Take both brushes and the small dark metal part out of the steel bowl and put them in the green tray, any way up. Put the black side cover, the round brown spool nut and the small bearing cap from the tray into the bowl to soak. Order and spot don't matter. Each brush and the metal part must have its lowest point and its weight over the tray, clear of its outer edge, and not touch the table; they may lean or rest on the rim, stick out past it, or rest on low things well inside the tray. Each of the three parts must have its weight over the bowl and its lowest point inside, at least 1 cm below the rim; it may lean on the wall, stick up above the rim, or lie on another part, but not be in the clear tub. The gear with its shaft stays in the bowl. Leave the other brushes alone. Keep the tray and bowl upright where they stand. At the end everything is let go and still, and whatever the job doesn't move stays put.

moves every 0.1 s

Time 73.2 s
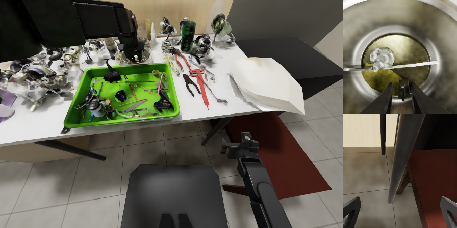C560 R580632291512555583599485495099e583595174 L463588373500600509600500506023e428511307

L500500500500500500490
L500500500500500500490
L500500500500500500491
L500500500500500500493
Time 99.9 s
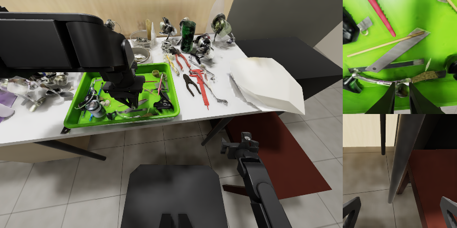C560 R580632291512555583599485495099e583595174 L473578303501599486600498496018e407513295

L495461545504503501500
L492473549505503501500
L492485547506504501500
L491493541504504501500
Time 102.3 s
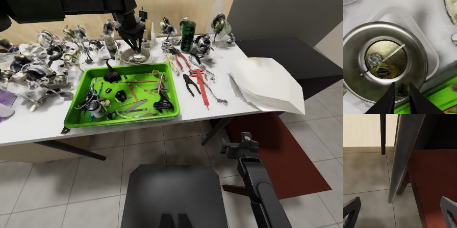C560 R580632291512555583599485495099e583595174 L466574374505600506588499452018e428500305

L498517509
L497514505
L497511503
L498515501
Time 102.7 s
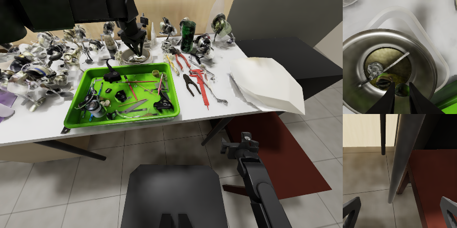C560 R580632291512555583599485495099e583595174 L466579375505600507588499452018e430504306

L499515500
L499512500
L499509501
L499508501
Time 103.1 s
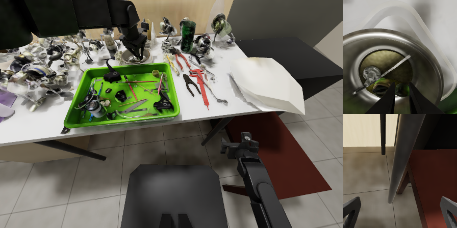C560 R580632291512555583599485495099e583595174 L466583375505600507588499452017e430506307

L499510501
L499510501
L499507500
L499503500
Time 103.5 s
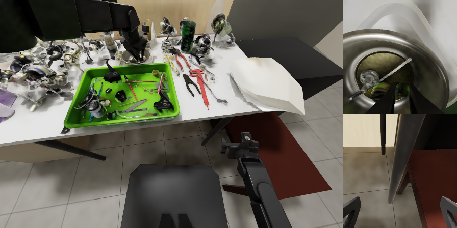C560 R580632291512555583599485495099e583595174 L466585375505600506588499452017e431507307

hold
hold
L499501501501501501514
L500501501501501501511
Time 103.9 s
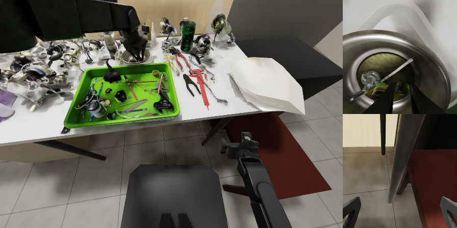C560 R580632291512555583599485495099e583595174 L466585376504600507588500452024e431507307

L500501500500500501506
hold
hold
hold
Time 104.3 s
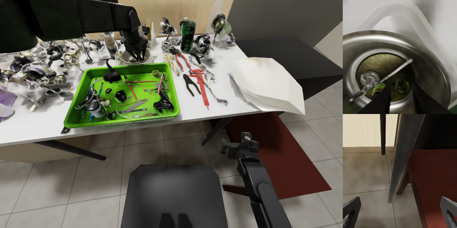C560 R580632291512555583599485495099e583595174 L466586376504600507587500452028e431507307

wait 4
L500492500
L500485500
L500470499
L500455499
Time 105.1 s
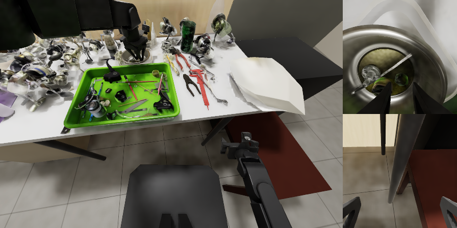C560 R580632291512555583599485495099e583595174 L466581374502600505587501451028e430505306

L500454490503505498500
L494465480502508497500
L491482467500511497500
L493490463501513498500
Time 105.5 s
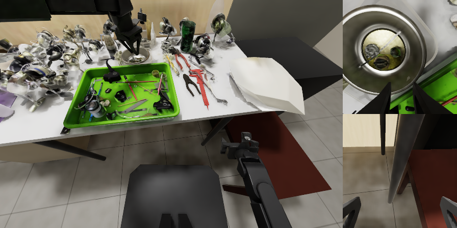C560 R580632291512555583599485495099e583595174 L464572366504600507582500442028e421497301

L495492464501512498500
L495494464501512498500
L493497463501513498500
L492498461501512498500
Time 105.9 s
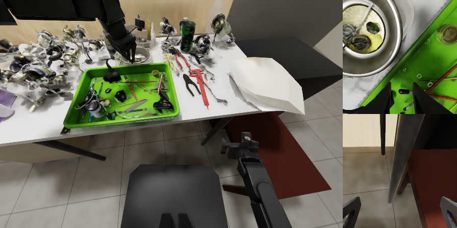C560 R580632291512555583599485495099e583595174 L461572353507599507570500429028e410495294

L492498462501511499500e469503477
L494498461501513498500e470504477
L498498463501512496500
L495501461500512498500
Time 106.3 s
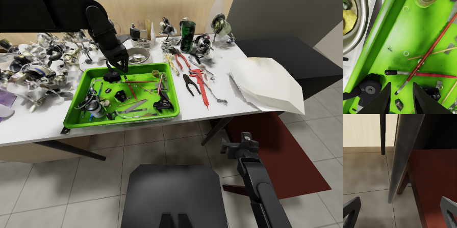C560 R580632291512555583599485495099e583595174 L458573339509599507558501418028e400496286

L495499462501512498500
L494498466501510498500
L496497477500506498500
L497495483501505499500e487504486
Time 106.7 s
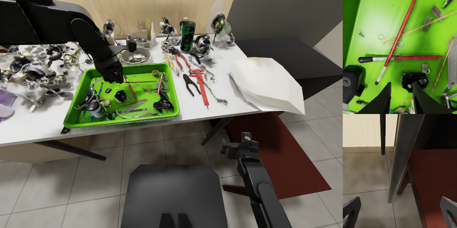C560 R580632291512555583599485495099e583595174 L456575328510599505547500412028e394498280

L497495485502505499500e487505487
L498496484501504497500
L498500485500504498500
L499499488500504499500
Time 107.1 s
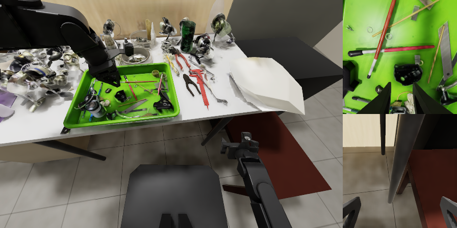C560 R580632291512555583599485495099e583595174 L455574323511599506542501409028e390498277

L499499491
L499499492501502499500
L498499491501502498500
L497499489500502498500
